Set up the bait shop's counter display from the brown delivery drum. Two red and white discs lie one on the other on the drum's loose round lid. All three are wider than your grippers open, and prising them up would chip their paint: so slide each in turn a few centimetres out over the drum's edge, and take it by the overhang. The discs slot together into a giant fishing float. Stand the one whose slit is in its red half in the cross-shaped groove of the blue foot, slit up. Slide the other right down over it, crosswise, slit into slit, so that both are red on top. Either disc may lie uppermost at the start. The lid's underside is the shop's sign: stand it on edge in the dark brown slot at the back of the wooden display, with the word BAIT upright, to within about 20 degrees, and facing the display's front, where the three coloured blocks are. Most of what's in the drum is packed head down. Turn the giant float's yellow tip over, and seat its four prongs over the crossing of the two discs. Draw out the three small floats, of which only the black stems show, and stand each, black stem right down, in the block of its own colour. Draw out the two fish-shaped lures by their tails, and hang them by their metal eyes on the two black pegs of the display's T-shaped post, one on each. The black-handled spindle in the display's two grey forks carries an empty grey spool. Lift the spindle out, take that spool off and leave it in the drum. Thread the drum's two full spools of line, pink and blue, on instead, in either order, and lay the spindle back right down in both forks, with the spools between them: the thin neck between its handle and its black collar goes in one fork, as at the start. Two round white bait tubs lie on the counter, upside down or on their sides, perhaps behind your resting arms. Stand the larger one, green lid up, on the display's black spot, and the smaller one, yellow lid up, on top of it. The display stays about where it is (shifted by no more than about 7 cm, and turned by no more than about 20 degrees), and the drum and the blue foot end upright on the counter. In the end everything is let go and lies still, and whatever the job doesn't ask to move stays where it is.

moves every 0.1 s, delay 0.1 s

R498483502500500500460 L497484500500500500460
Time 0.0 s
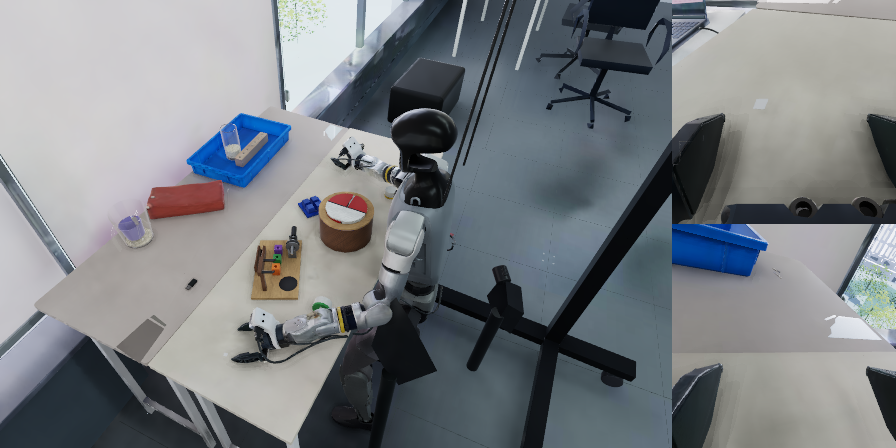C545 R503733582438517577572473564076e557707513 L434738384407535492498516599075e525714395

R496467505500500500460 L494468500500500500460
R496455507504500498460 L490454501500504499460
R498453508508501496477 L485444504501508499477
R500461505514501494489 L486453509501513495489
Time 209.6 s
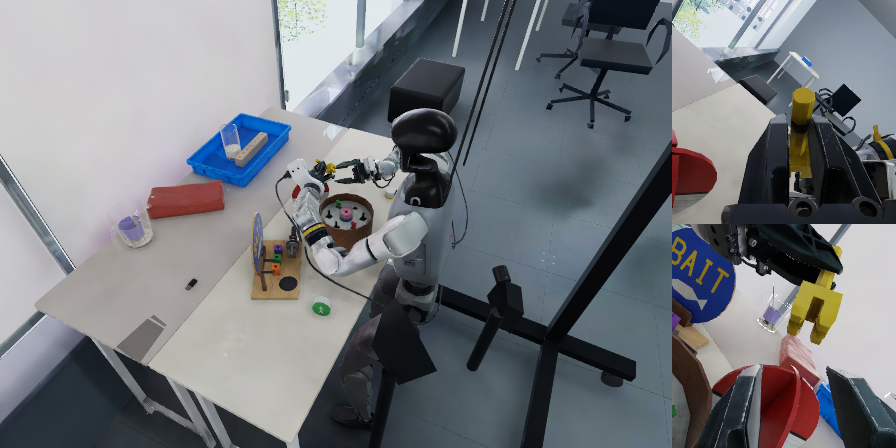C545 R495704511404494473480446582036e569674527 L487685506517503598581443488009e498699421

R491513510492501484500 L488501508489489519491
R492512510492500485500 L487501508488489519491
R494510508491499486500 L487501508488489519491
R495508507491499487500 L486502508488489519491
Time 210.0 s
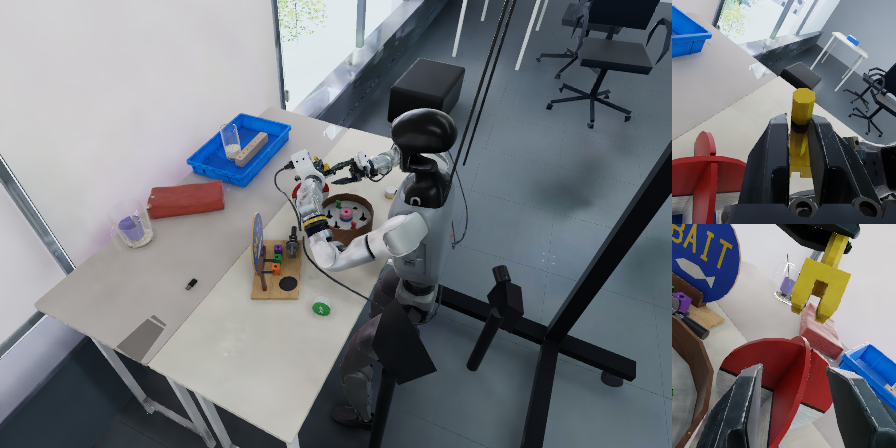C545 R493708513404510472471459587036e568673527 L484686509505519598592461503009e496695423

R497506505490499487500 L485502508488489519491
R498505504489498488500 L486501508488489518491
R499502502487497489500 L486500508489489518491
R499500501487497491500 L485500507489489518491
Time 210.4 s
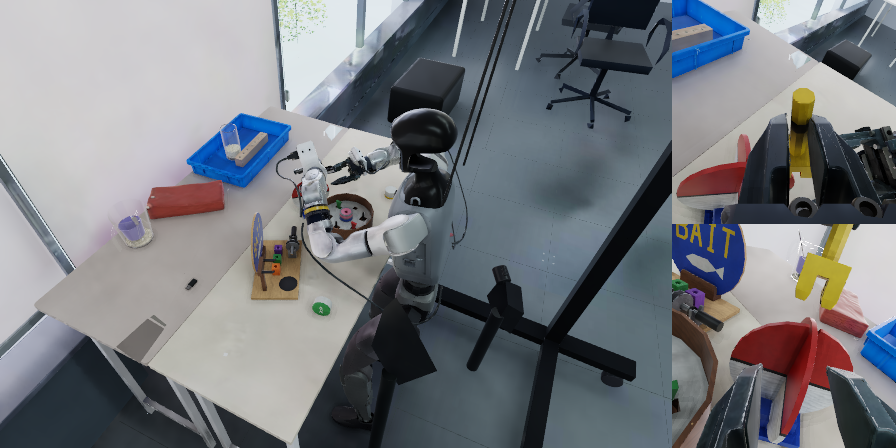C545 R493711513408521466462479590036e568672527 L481687513488534593597484518009e494690427

R500498501487497492500 L484503506489489518491
R500496500488497493500 L484506505490490516491
R500496501491498496500 L486506503493492512491
R500496501493498497500 L488504501497494507491e503502505
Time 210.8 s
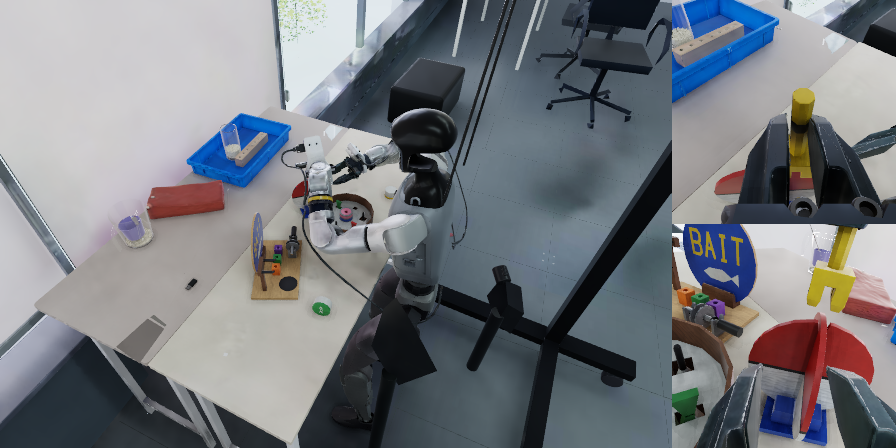C545 R494711513411523460458495591036e568671527 L479690515476541588597502526009e494688430

R500496500494498498500 L490503500500496504491e503505502
R499496500495498498500 L490503499501496502491
R499495500495499498500 L490503498501497502491
R499495500495498498500 L492502499502497502491
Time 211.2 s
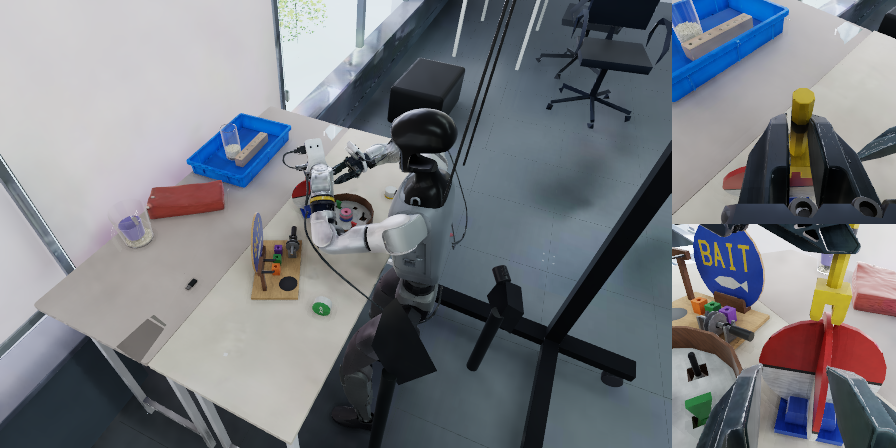C545 R495711512413523457456502590036e568671527 L478693515474542587596503527009e495689431

R498495501497499499500 L493500499501498502491
R498496501 L492497499501497503491
R498497501 L493495499501498503491
R498497501 L492494499502497503491
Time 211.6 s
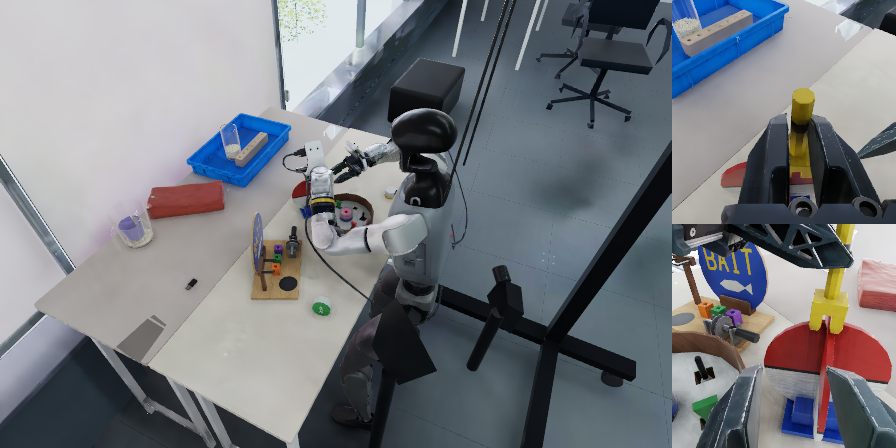C545 R495710512414523455455506589036e568671527 L478694515474542587596503527009e495690430

R498497501 L493494499502498502491
R498497501 L493494499502498502491
R498497501 L493495499501498502491
R498498500 L492495499501497502491
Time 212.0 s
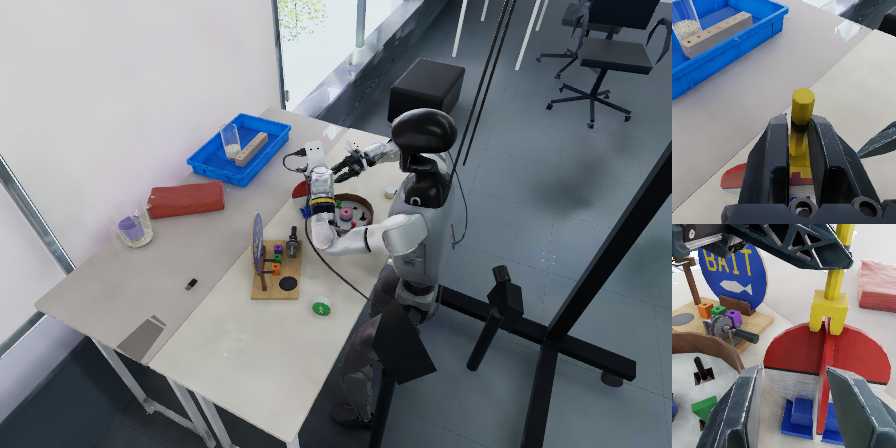C545 R494710512413522455455505589036e568671527 L479694515475542587596503527009e495690430

R499499500 L492495499501497502491
L492495499501497502491
L492495499501497502491
L493495499501497502491
L493495499501498502491
L493495499
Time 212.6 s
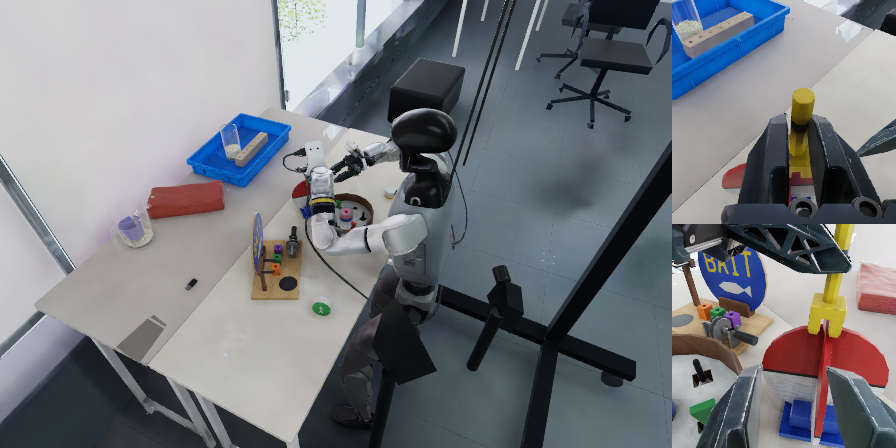C545 R494710512413522455455505589036e568671527 L478694515474542587596503527010e495690430

L493495499
L492495499501497502491
L492495499501497502491
L492495499501497502491
L493495499501498502491
L493495499501498502491
L493495499501497502491
L492495499501497502491
L493495499501498502491
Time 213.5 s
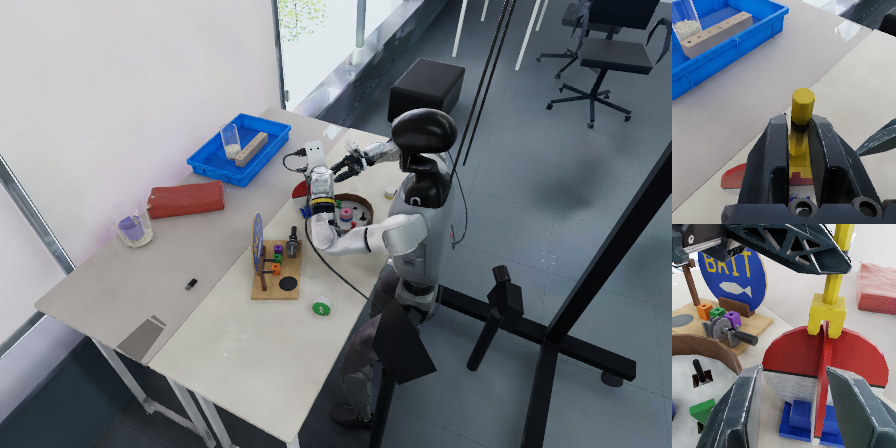C545 R494710512413522455455505589036e568671527 L478694515474542587596503527010e495690430

L493495499
L493495499501498502491
L492495499501497502491
L492495498501497502491
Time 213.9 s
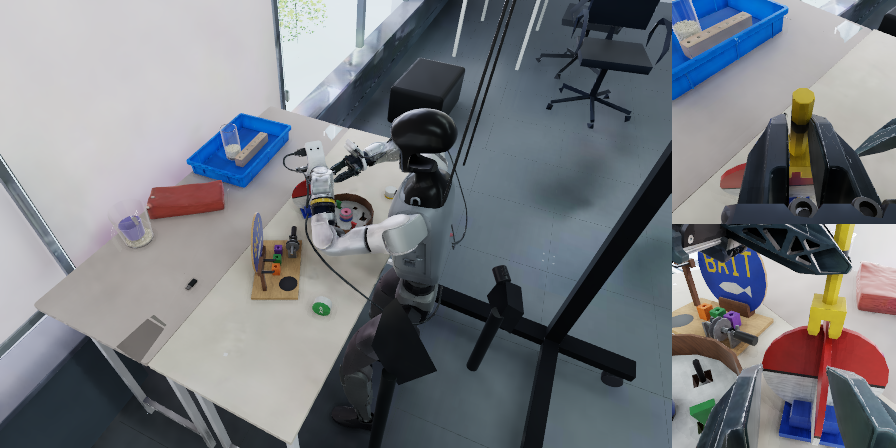C545 R494710512413522455455505589036e568671527 L478694515474542587596503527010e495690430

L492495499501497502491
L492495499501498502491
L493495499501498502491
L492495499501497502491
L492495499501497502491
L492495499501497502491
L493495499501498502491
L493495499501498502491
L493495499501498502491
L492495499501497502491
L492495499501497502491
L493496499501497502491
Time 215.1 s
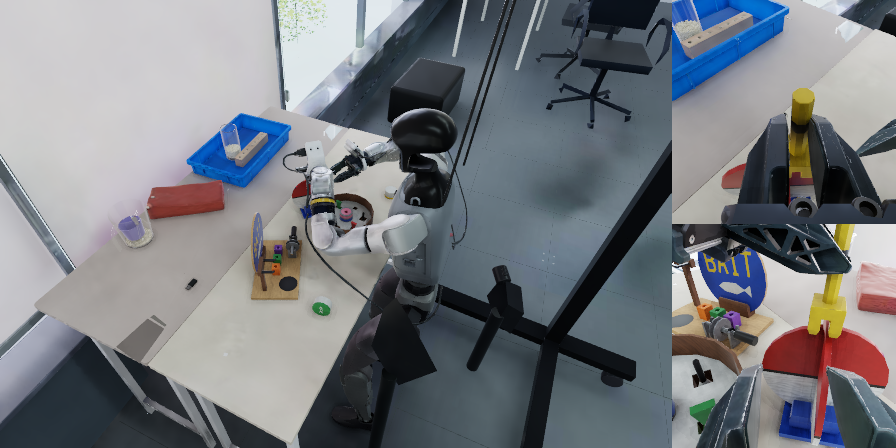C545 R494710512413522455455505589036e568671527 L478694515474542587596503527010e495690430

L494495499
L494495499
L495495499
L495495499
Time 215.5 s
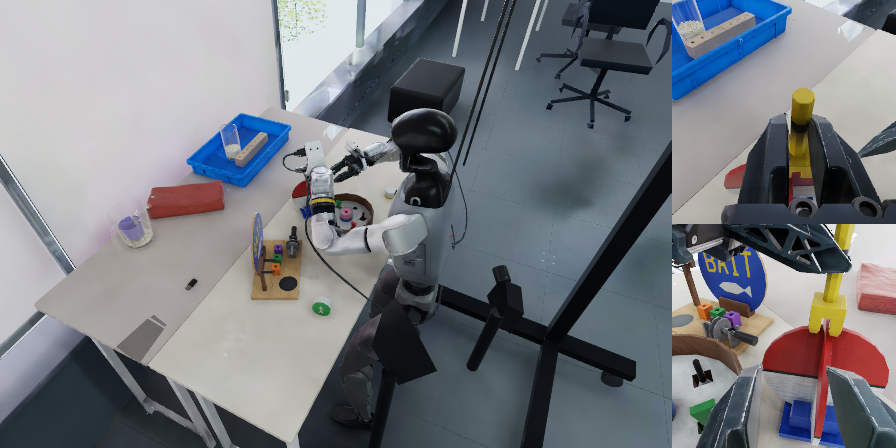C545 R494710512413522455455505589036e568671527 L478694515473541587596504528010e495690430

L495496499
L495496500
L495496500
L495496499
L495496499
L495496499
L495496500
L495496500
L495496499
L496496499
L496496500
L497497500
L497497500
L497497500
L497497500
L497497500
L497497500
L497497500
L498498500
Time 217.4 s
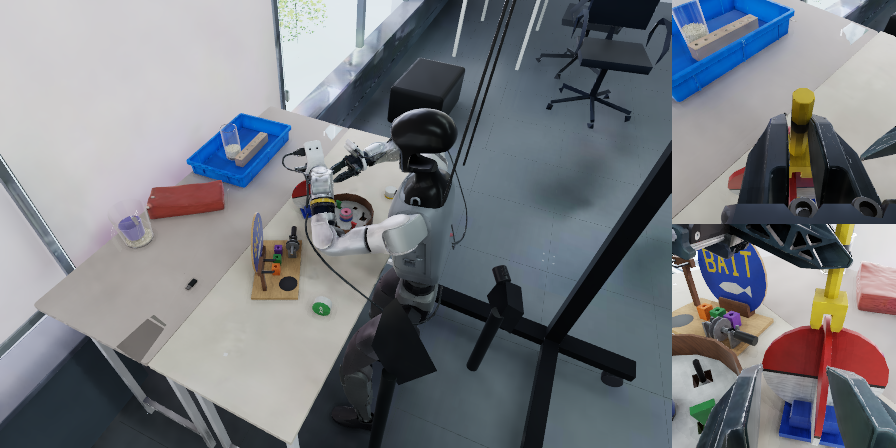C545 R494710512413522455455505589036e568671527 L477693515472541587596504529010e495690430

L499499500
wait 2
L501501500501499501491
L502502500501498502491
L503503500
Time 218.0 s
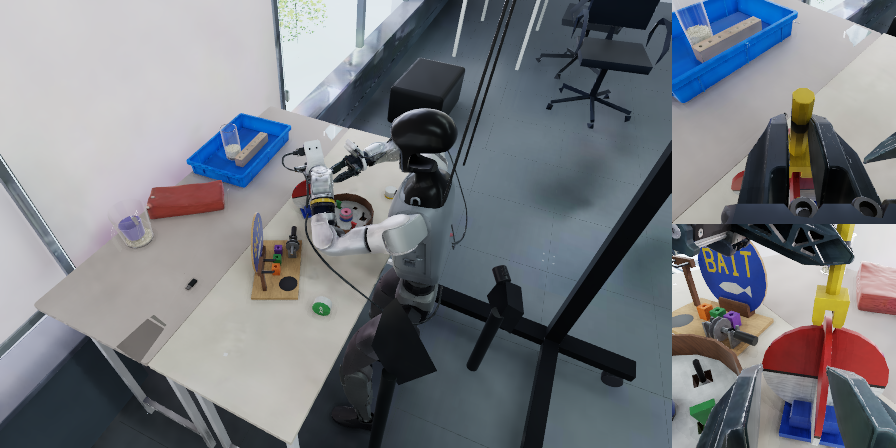C545 R494710512413522455455505589036e568671527 L477693514470539587595506531010e495691430

L504505500500499502491
L503506500
L502506500
L502506500
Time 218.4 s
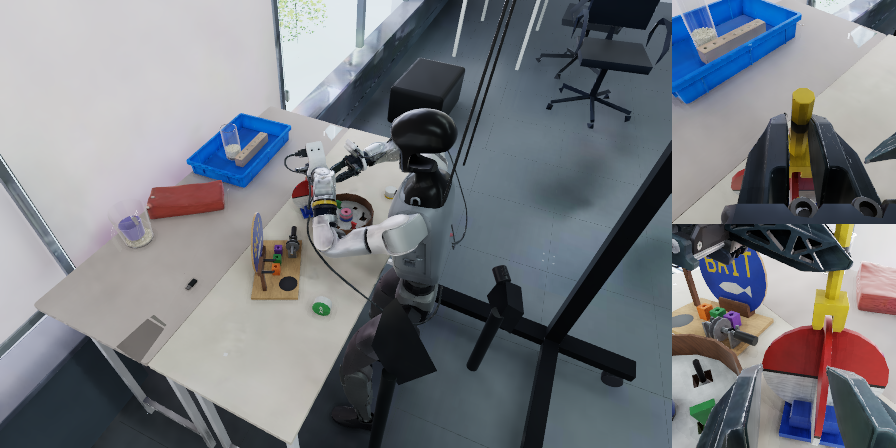C545 R494710512413522455455505589036e568671527 L477694514468539586594507532010e496692430

L502506500
L502508500
L502509501
L502510501
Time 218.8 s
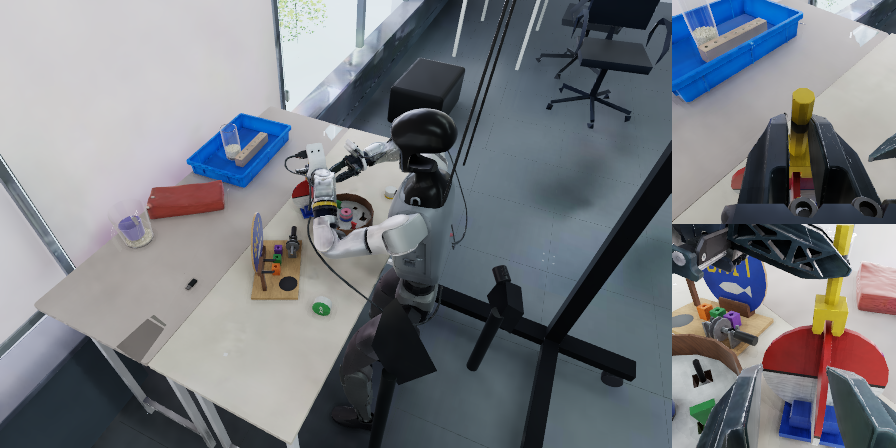C545 R494710512413522455455505589036e568671527 L477696514468539586594507532010e496693430

L502509501
L501510500
L501511500
L501509500
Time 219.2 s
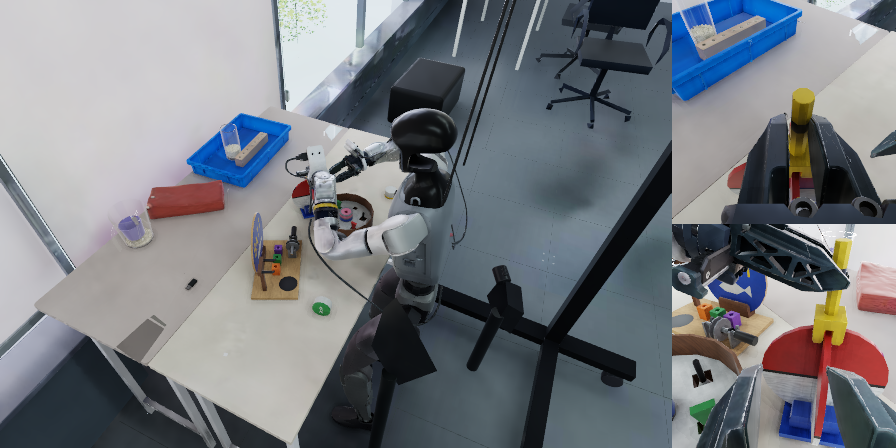C545 R494710512413522455455505589036e568671527 L477698515468538587594507532010e496694430

L501506500
L501504500
L501504500
L501504500
L501504500
L501504500
L501504499
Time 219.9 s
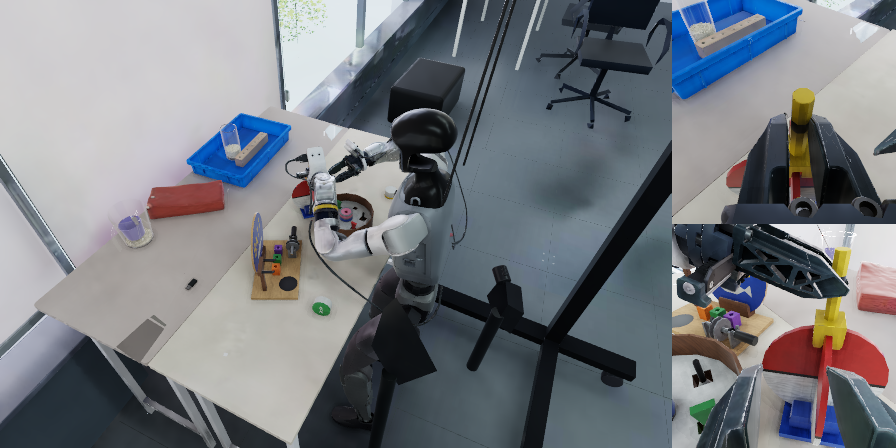C545 R494710512413522455455505589036e568671527 L477698515468538587594507532010e497694429

L501503499
L501503499
L501503499
L501503499
L501503499
L501503499
L501503499
L501503499
L501503499
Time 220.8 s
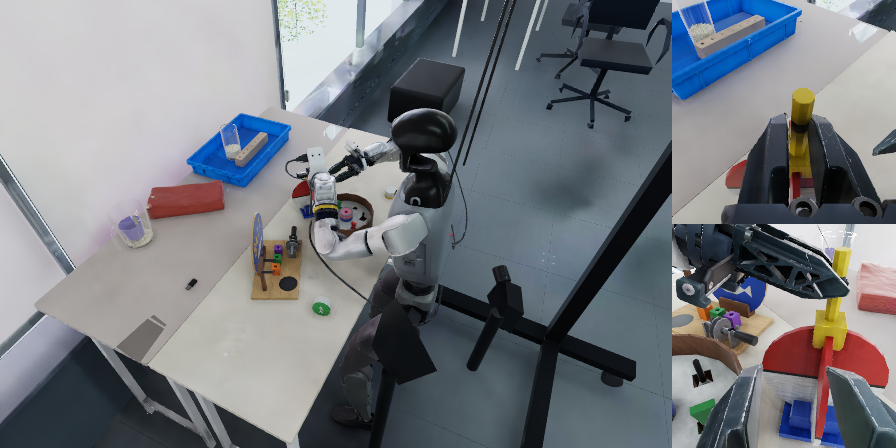C545 R494710512413522455455505589036e568671527 L477698515468538587595507532010e497695429

L500502499
L500500500
L500500500500500500491
hold
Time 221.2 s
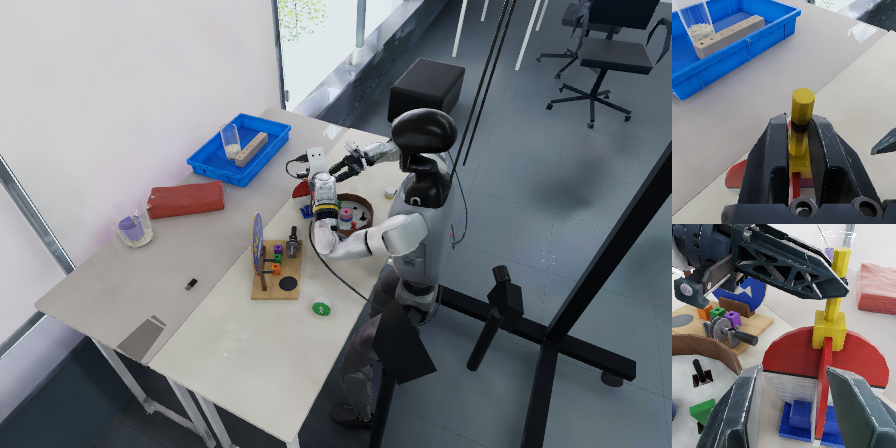C545 R494710512413522455455505589036e568671527 L477698515468538587595507532010e497695429

hold
R500501496504497497482 L500500500500500500527
R500502491508493493482 L500500500500500500527
R500503489512491490490 L500499501501500500520
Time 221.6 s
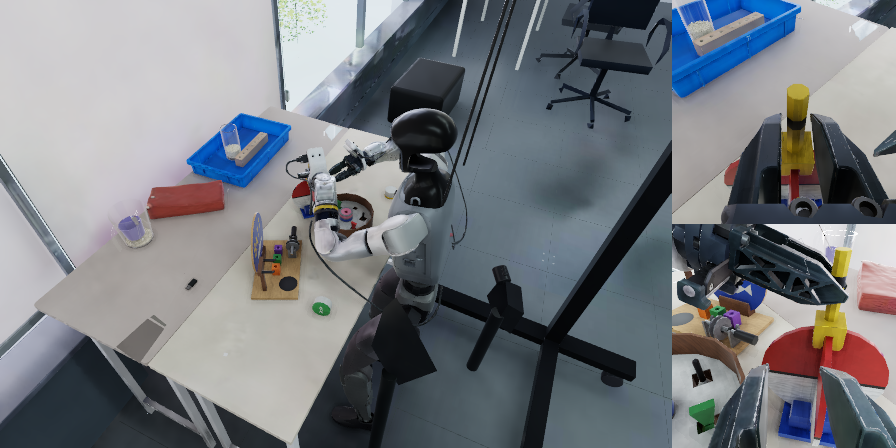C545 R494709511416528453451501587019e567669527 L478700515468540586595507531033e497695429

R501504488513491488500 L499495501
R502506488513491488500 L502492494
R502506488512491488500 L504489486
R502506488512491488500 L509484476
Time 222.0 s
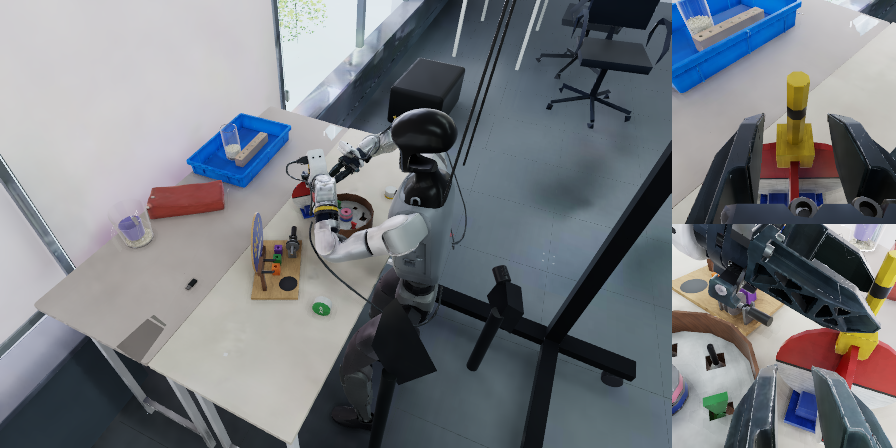C545 R494710507426544450442496582019e567666526 L478700512468540586595508532035e497696427

R502505488512491488500 L512480472
R502506488513490488500 L508480470508503495500
R501506488513490488500 L502482471513505490500
R501505489513491488500 L495482473517506486500
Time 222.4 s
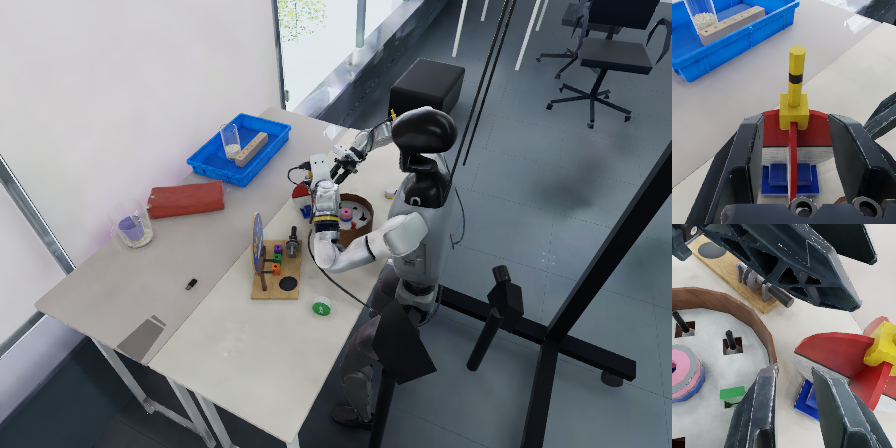C545 R494710503439560449432493573019e563665526 L480697501471539588595501531035e497698418

R501505489512491488500 L494479477519507486500
R502505489512491489500 L493479477520507485500
R501504490513491489500 L492480476520507485500
R501503491513491489500 L490481475519506485500
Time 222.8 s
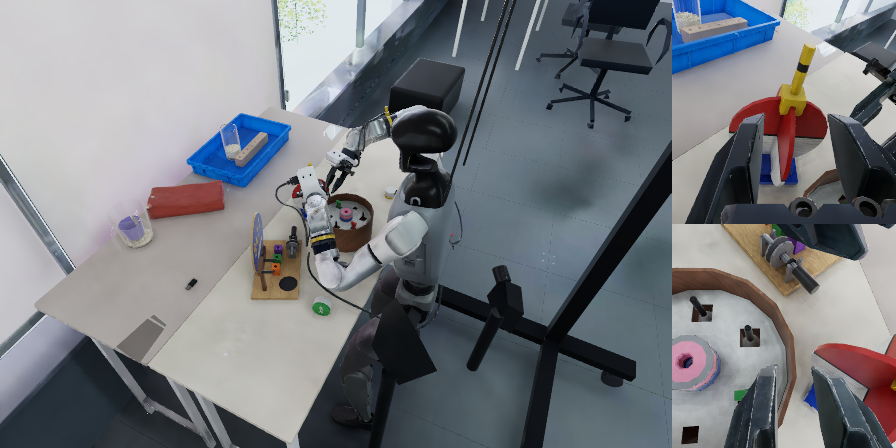C545 R494711498456576453422492562019e556664526 L478694491487523596595474519035e501701407

R501503491513491489500 L489481474519506485500
R501504491513492489500 L489482474519506485500
R501504492513492489500 L488482473519506485500
R501504494512493489500 L488483474518505486500
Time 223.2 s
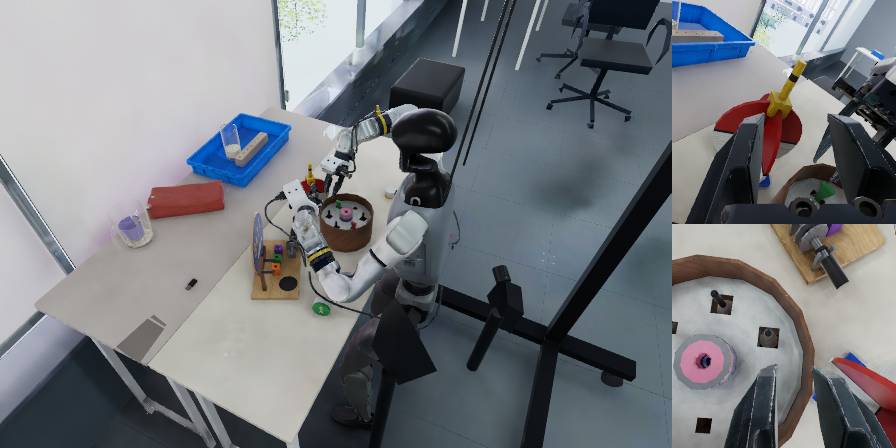C545 R494711494471587460414495550019e548662524 L475690483497506600589454505035e504703401

R500503496511494491500 L489485477516504488500
R500503497509495493500 L491487481513503490500
R499502499506498496500 L493489487509502494500
R499501500505498497500 L494491489507501495500
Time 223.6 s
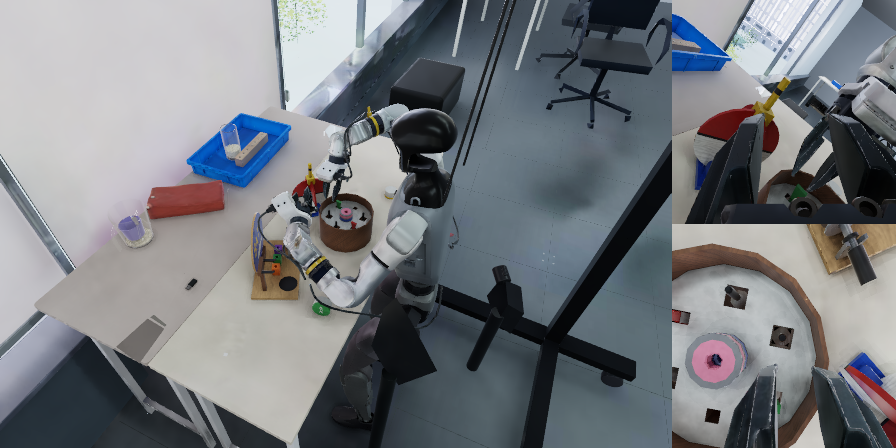C545 R494712493481592466411497545019e542661522 L473688477501494600583445496035e505703399

R498499499505498497500 L495492490507501496500
R498499498505497497500 L495492489507501495500
R498499499505498498500 L494492490507501495500
R499500499504498498500 L494493490507501495500
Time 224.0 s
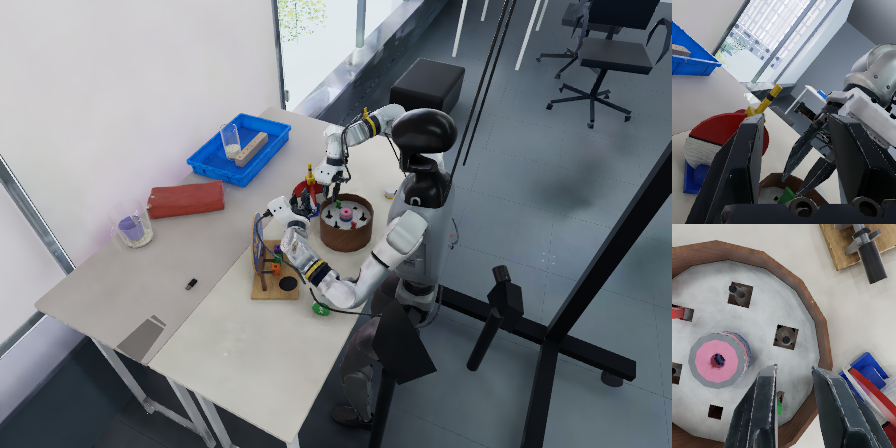C545 R494712492485594470409499542019e539660520 L473687475503488599580440491035e505703398

R498500498504497498500 L494493490506501496500
R498499499504498498500 L495494491505501497500
R498499500503499499500 L496494494504500498500
R498499501 L497494496503499499500
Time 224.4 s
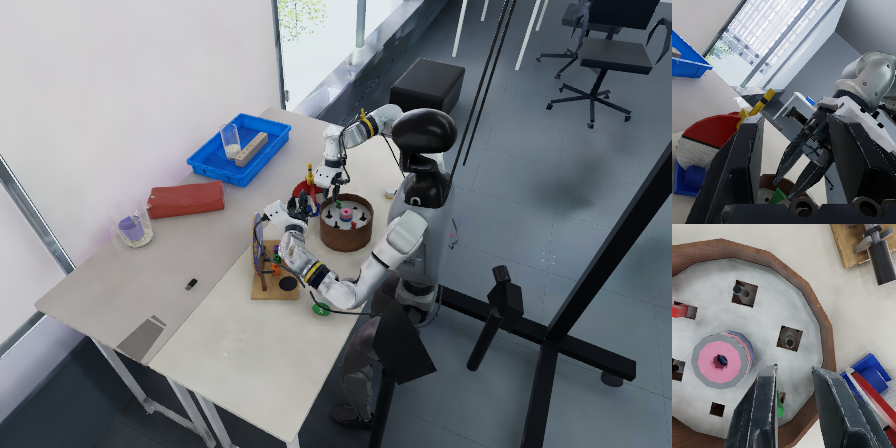C545 R494712491489596473408500539019e537659519 L472686472504484599577437487035e506703398

R498499501 L498494497
R498498501 L498495498
R498498501 L498494498
R498498501 L498494499
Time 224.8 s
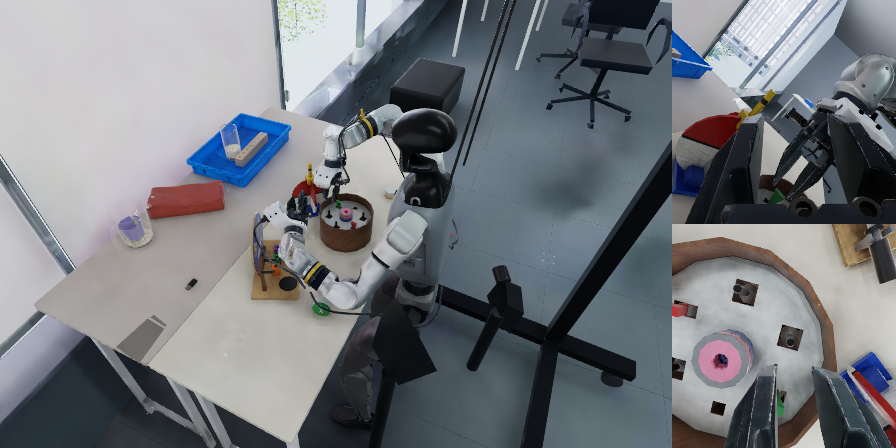C545 R494712491489596473408501539019e537659519 L471686472503483599576437487035e506703398

R497498501 L498494499
R497498501 L498494498
R497498501 L498494498
R498498501 L499494499
R498498501 L498494499
R498499501 L498494499
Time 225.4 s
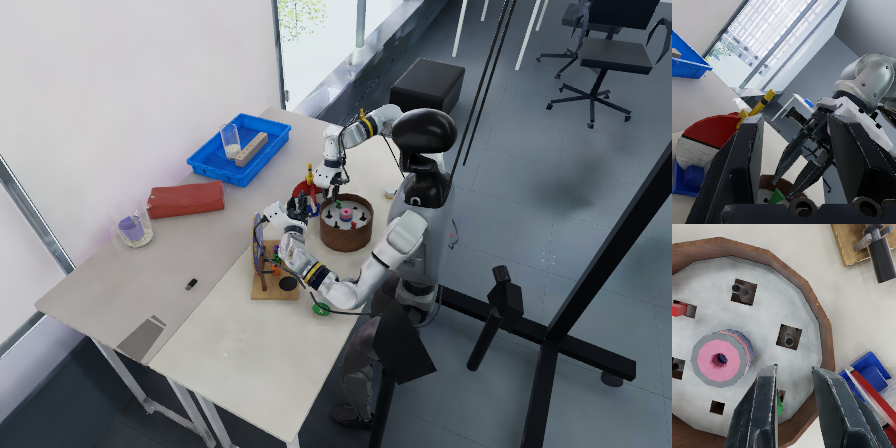C545 R494712491489596473408500539019e537659519 L471686472503483599576437487035e506703398

L498494498
L498494498
L499494499
L498494499
R500503498 L499494498
R502508495 L499494498
R502514494 L499494499
R502517493 L498494499
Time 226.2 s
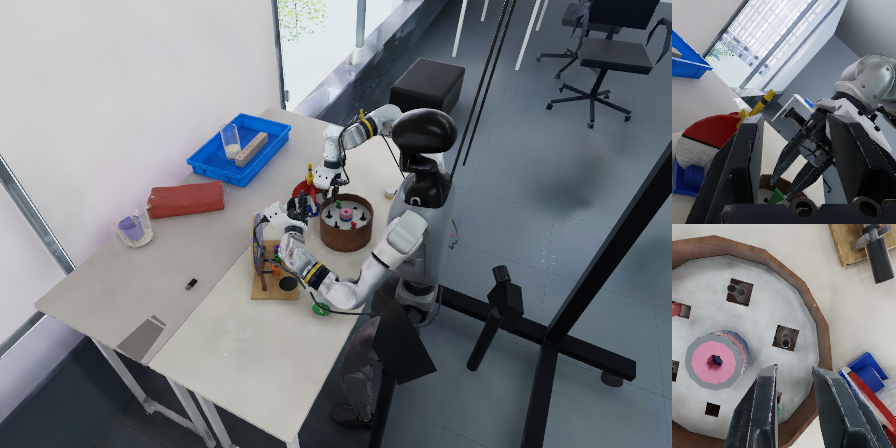C545 R494714491488596475408499539019e536660519 L472686472503483599576437487035e506703398

R501511495 L498494499
R500510495 L498494499
R500510496 L498494499
R501512495 L498494499
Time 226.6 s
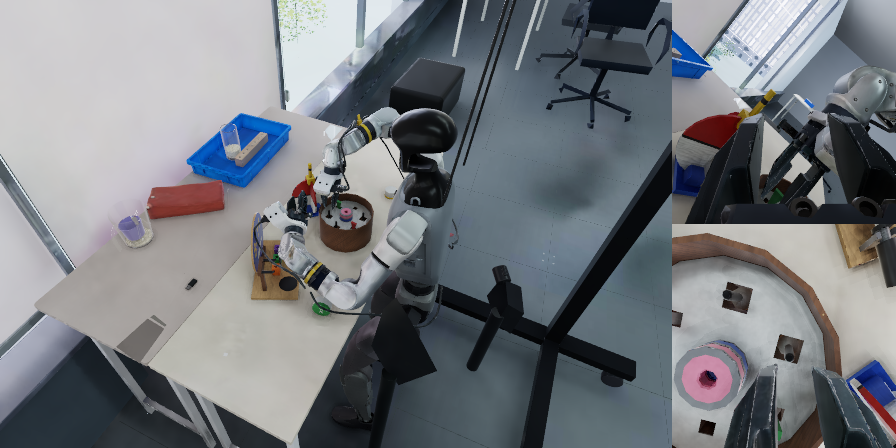C545 R494718489488596475408499538019e535662518 L471686472503483599576437487035e506703398

R500507498 L499494499
R501507497 L499496499
R501508497 L499497499
R501510497 L499498499
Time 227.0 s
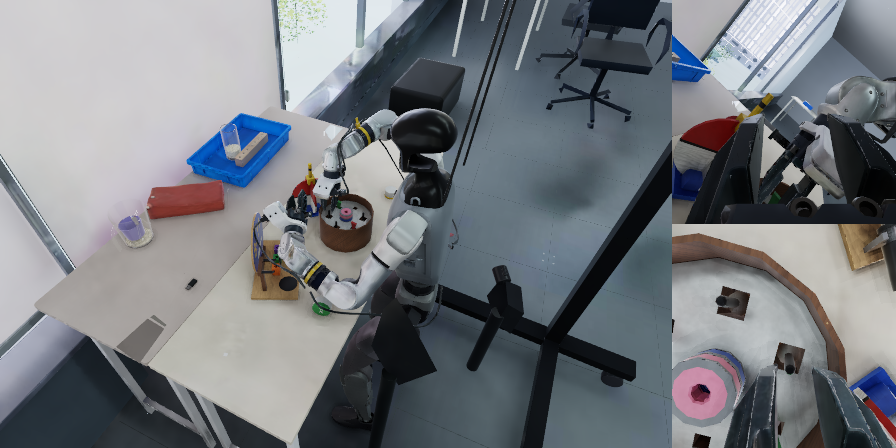C545 R493721488488596475408499539019e534664518 L471685472503482598576437486035e506703398

R501510497
R501507498
R501504498
R501502499
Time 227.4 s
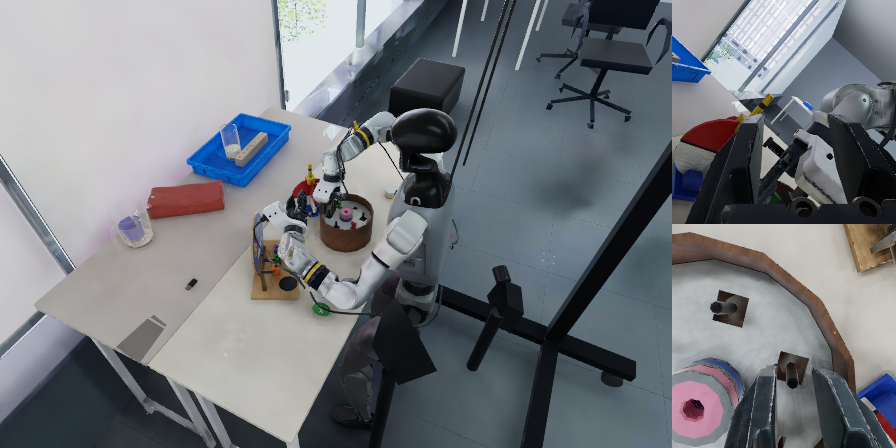C545 R493722488488596474408499539019e533665518 L471685472503482598577437486035e506703398

R502502499
R502502499
R502502499
R502502499
R502502499
R502502499
R502502499
hold
R501500500499500500482
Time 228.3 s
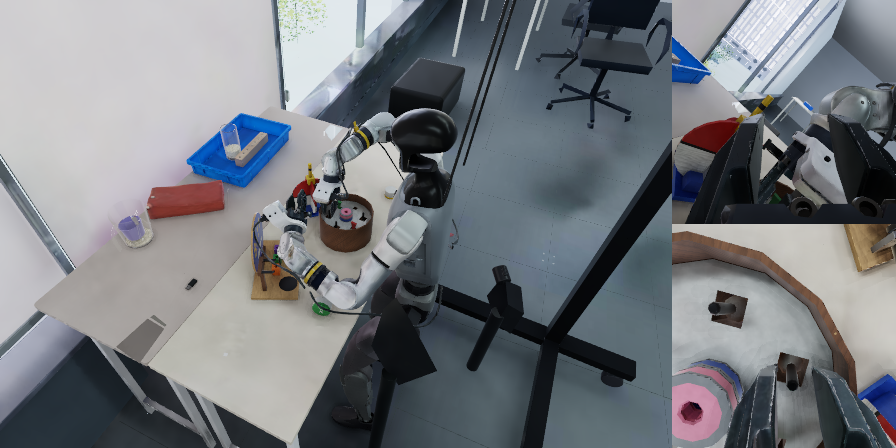C545 R493723488488596474408499539019e533665518 L471685472503482598577437486035e506703398

R501500500500500500482
R501500500500500500494
R501500500500500500495
R501500500500500500495
R500500500500500500495
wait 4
R501489500
R501478500
